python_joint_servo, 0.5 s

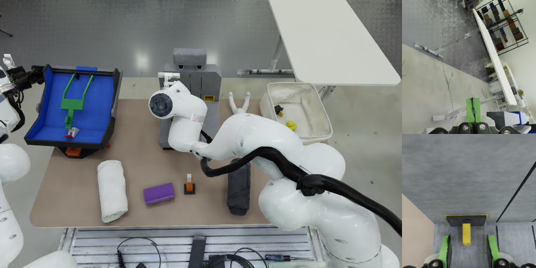R joints 43 37 -2 -80 -45 142 74, 675 92 115, 68 -1 -73, -1 -100 0, 40. L joints 31 60 -1 -53 -87 106 49, 847 624 144, 68 -72 -13, -25 -40 88, 0. Camera 0 2 897, 55 -3 -83, -2 -100 3
right.servo_j([0.753, 0.653, -0.032, -1.401, -0.790, 2.476, 1.290])
right.gripper.move(0.040)
left.servo_j([0.541, 1.042, -0.012, -0.930, -1.527, 1.842, 0.861])
left.gripper.move(0.000)

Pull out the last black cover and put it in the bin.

right.servo_j([0.750, 0.677, -0.033, -1.376, -0.786, 2.478, 1.285])
right.gripper.move(0.000)
